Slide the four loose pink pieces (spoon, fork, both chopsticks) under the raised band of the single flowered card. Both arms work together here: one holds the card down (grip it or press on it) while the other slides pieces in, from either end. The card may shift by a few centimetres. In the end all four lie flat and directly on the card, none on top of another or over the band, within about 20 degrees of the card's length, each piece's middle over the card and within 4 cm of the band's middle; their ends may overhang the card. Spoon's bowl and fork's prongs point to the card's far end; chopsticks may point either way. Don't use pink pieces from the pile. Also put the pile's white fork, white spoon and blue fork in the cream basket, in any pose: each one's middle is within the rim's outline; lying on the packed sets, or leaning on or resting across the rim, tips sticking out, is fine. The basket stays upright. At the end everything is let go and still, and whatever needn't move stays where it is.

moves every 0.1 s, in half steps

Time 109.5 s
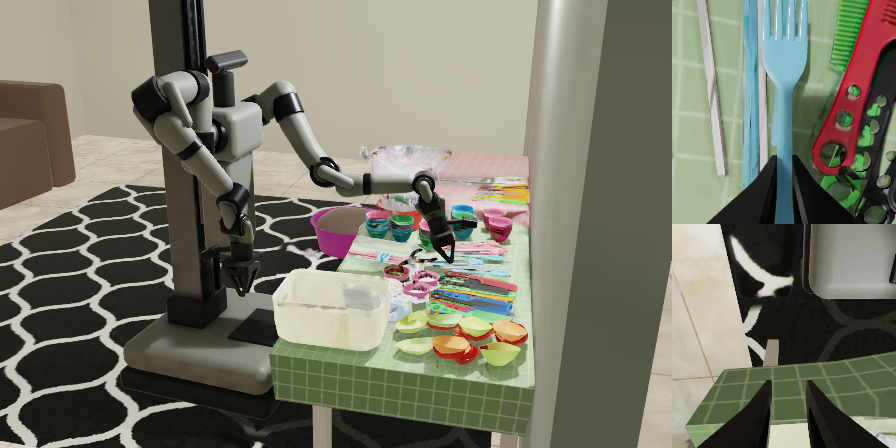C519 R439682637500600500537500593021e396558628 L582691708534593488484493401009e491628728

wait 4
L500490500501502497500
L498478501501504497500
L497452499505510496500
L496432500508512493500
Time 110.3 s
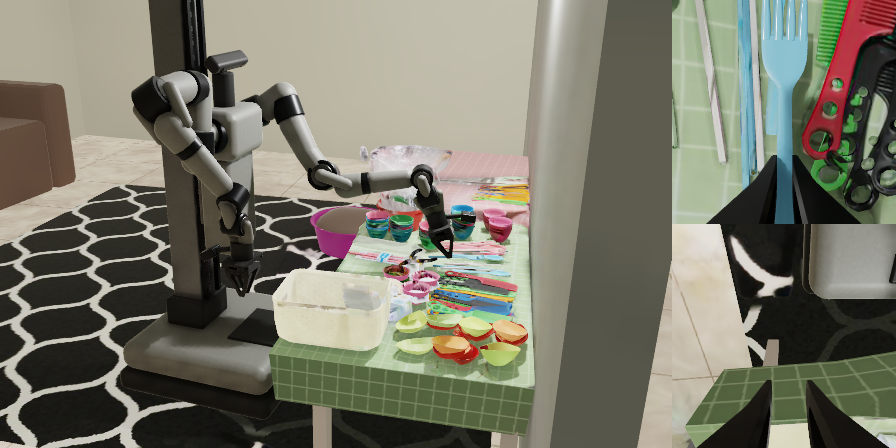C519 R439682637500600500537500593021e396558628 L581684707535593487480494402009e489630730

L493424505509514490500
L484432504509518490500
L466452500505538492500
L455462496500556494500
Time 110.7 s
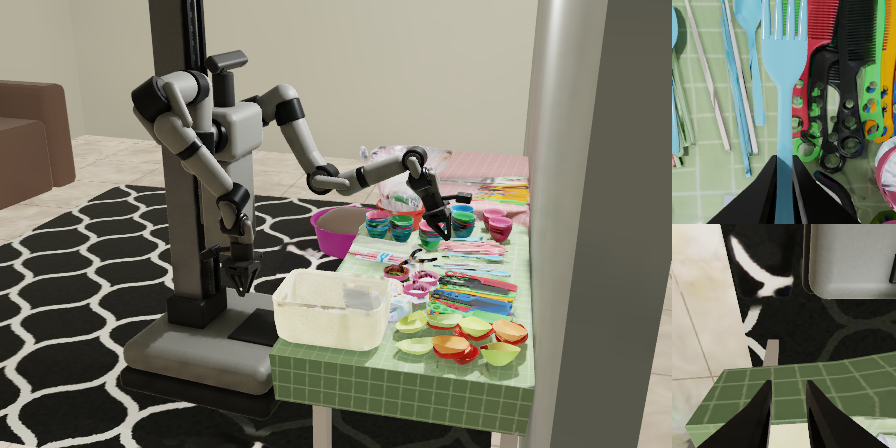C519 R439682637500600500537500593021e396558628 L577671703538590480462495408009e490634740

L435470504506566493500e524494679
L427470505508570493500e521468666
L430474486509564495500
L432474462507560497500
